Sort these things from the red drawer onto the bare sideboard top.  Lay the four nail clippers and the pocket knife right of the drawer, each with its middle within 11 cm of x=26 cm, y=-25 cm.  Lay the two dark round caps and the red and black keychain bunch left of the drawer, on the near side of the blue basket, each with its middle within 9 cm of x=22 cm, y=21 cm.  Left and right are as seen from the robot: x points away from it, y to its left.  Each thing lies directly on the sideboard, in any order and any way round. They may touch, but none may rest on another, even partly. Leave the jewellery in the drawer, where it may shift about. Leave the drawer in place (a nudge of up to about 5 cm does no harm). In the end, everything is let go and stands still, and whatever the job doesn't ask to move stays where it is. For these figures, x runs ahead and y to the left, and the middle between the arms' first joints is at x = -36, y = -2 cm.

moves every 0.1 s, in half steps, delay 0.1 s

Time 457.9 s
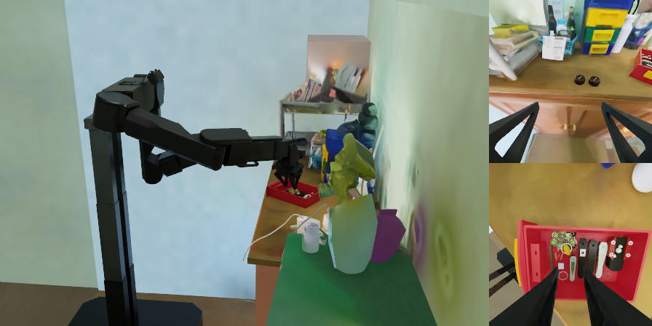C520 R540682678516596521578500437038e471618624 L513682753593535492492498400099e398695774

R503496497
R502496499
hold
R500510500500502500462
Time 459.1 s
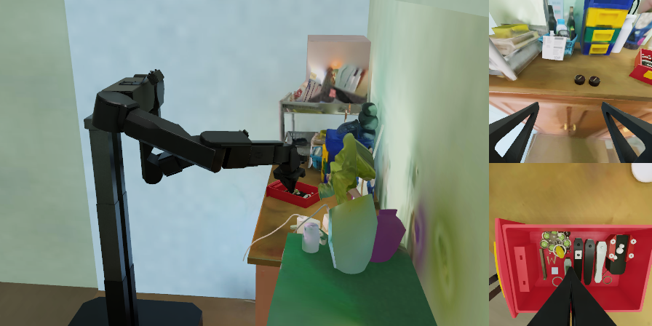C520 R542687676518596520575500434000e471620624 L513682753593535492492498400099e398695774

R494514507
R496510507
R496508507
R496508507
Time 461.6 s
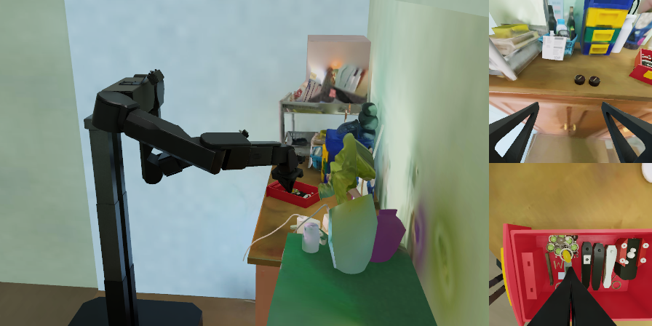C520 R541688680519596521575500433000e471622625 L513682753593535492492498400099e398695774

R485484495
R492470493
R500456492
R506458493
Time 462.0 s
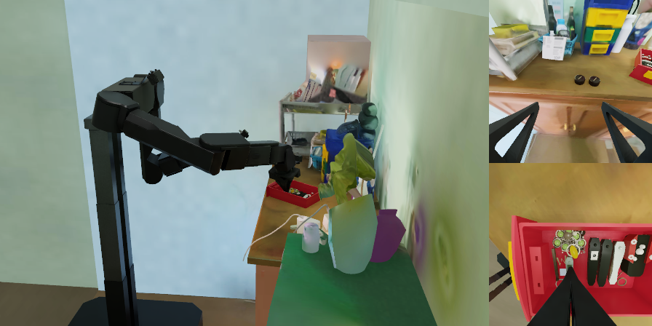C520 R537688680516597519576500435000e470622623 L513682753593535492492498400099e398695774

R511462497
R512464495
R512464495
R512464495
R512464495
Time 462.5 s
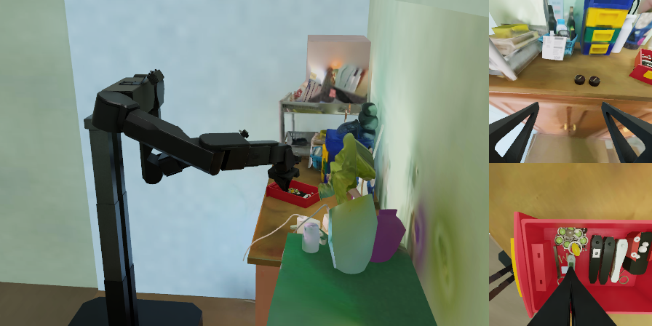C520 R536688680515597519576501435000e470622623 L513682753593535492492498400099e398695774

R512470495
R507480498
R502494501
hold
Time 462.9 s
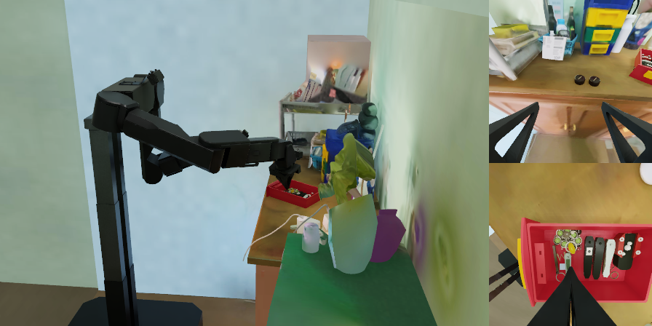C520 R538684679517597520576500435000e470620622 L513682753593535492492498400099e398695774

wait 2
R498508506500494500525
R496516513500488500525
R498520512498490501519
R501526504
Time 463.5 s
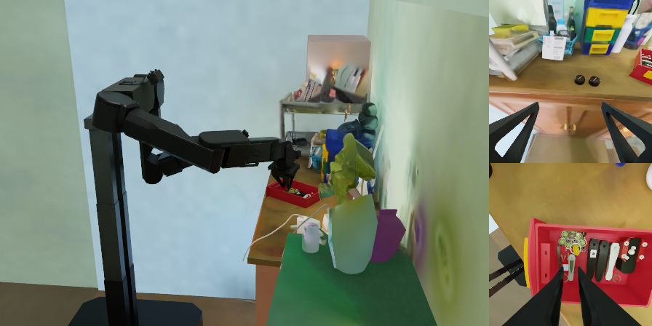C520 R537684681516596522579501438021e470620622 L513682753593535492492498400099e398695774

R501528502
R500528500
R501530498
R498534499
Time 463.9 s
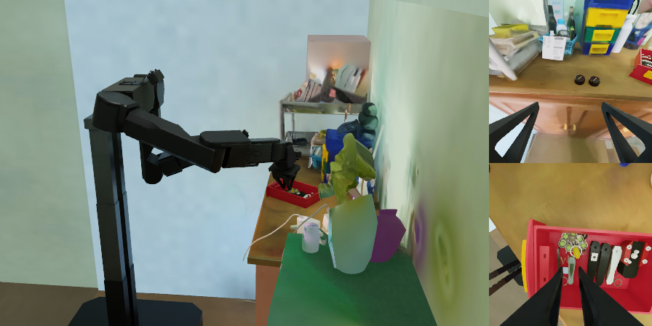C520 R537685681516596522580501439024e470620623 L513682753593535492492498400099e398695774

R496536501
R494534500
R494530500
R494526500
